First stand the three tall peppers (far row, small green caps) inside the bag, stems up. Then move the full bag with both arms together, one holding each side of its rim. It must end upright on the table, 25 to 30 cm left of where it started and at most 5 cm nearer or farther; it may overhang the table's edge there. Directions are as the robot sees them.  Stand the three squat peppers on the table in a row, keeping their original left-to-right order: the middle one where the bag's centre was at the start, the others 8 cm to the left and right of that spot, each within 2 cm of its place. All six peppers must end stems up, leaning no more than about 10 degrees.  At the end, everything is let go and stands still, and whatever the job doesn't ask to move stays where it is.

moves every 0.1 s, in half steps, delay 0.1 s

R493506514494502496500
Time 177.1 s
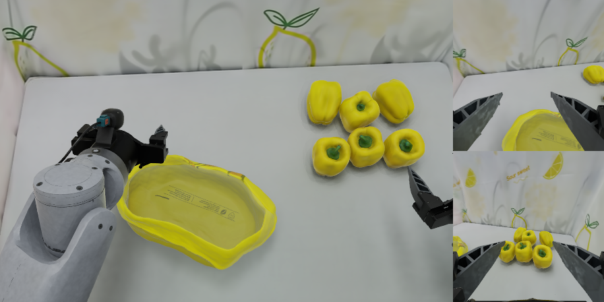C565 R585664323470527591595503531082e608628189 L463669340510561578599498490082e428649220

R488512527488504491500
R471518558479506485500
R461528584471508478500
R450522605469508474500
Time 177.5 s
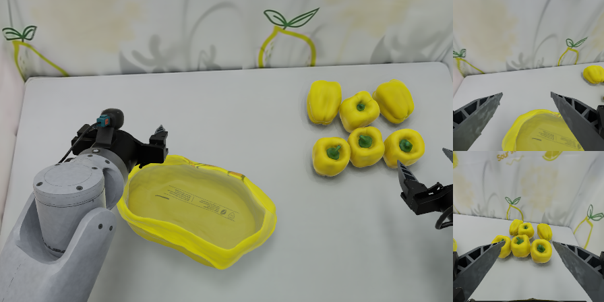C565 R583671330478543588597499525082e610632198 L463669340510561578599498490082e428649220

R450522613467510472500
R452512610467508474500
R454506604465506478500
R465502582461500486500e537446694
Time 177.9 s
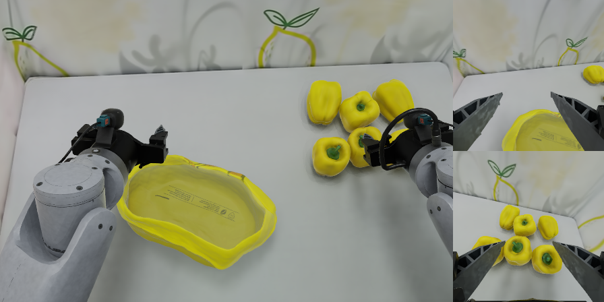C565 R575681347495570571597486520082e610643229 L463669340510561578599498490082e428649220

R484496565457494488500
R513502549447494483500e564332688
R527498550443494481500e532306688
R537490552445496483500e496292674
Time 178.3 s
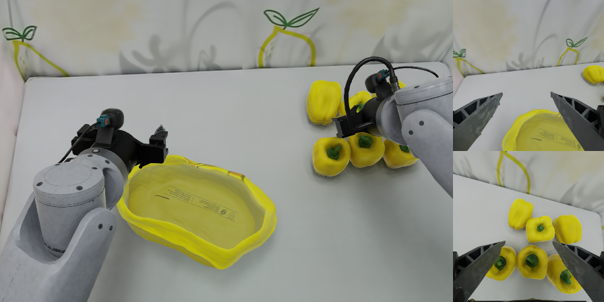C565 R565685355494588547595491530082e614630260 L463669340510561578599498490082e428649220

R543486554443498483500e457276670
R549478555455500485500e438292641
R557466557465504484500e426316614
R561456555483506485500e444368571
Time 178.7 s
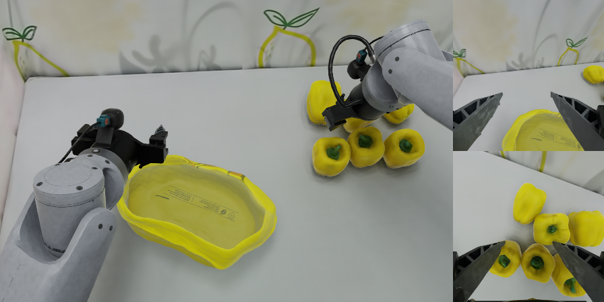C565 R562690356494598518593499538082e611606282 L463669340510561578599498490082e428649220

R553456549497506486500e466420536
R522470531504502492500
R498494504
hold
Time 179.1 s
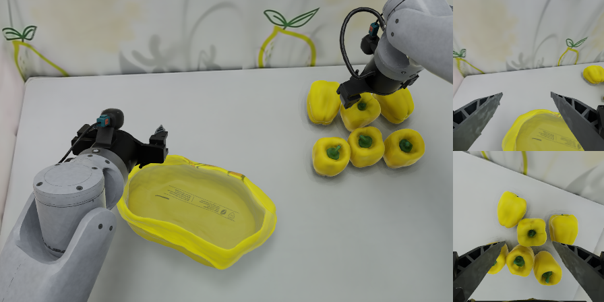C565 R570685363501599514593494535082e605592290 L463669340510561578599498490082e428648220

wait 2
R495506514504502494500 L490498495
R488514529507506488500 L481496489
R480524539507506484500 L467494482e453462479
R480530543509506482500e430504536 L457494478e439450475
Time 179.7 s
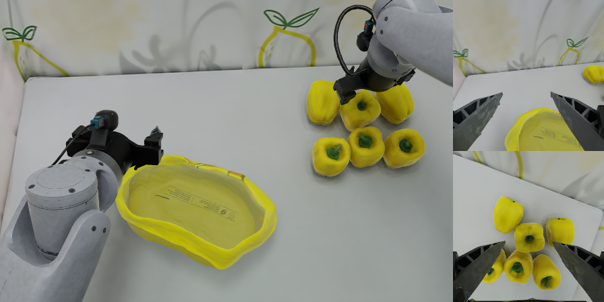C565 R569686367507598517594488532082e601592292 L461668339510561578599497490082e426646218

R491524514502500496500e465492518 L441492473
R509510488496494506500 L436490466
R527510477493494514500 L432490464e453432451
R530522470491494516500 L434492464e455428451
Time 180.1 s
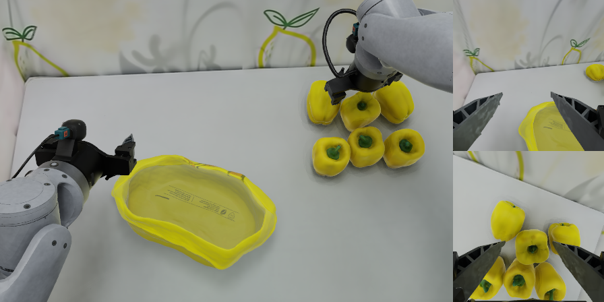C565 R568690368507598517594488533082e596592295 L450666334510561579599497489082e417637211

R523534479493498510500e508498496 L442494469
R513542491e488502507 L450494471
R504530502 L461496478
R500520504 L469496484
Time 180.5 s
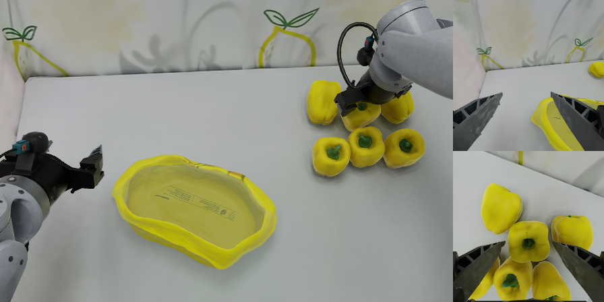C565 R571696365501599514594495535082e598592294 L439664328510561578599497489082e411627203

R500510500500500500464 L482498491e491478489
R500502500500500500464 L492500498e490482497
R500480500500500500477e496472504 L498504498
R500460500500500500479e500458502
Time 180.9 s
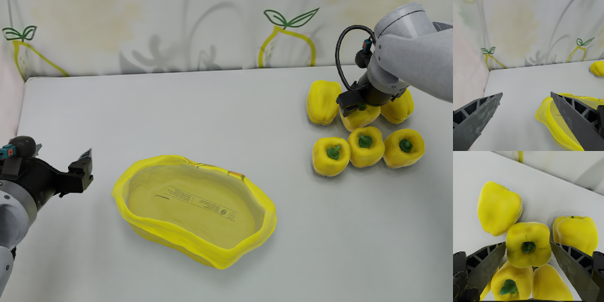C565 R571698365500599513594495535067e597592295 L436663326510561578599498489082e410623200

R488426499502488498479
R474408491500480498480
R445416473496456498490
R418432459496434496490
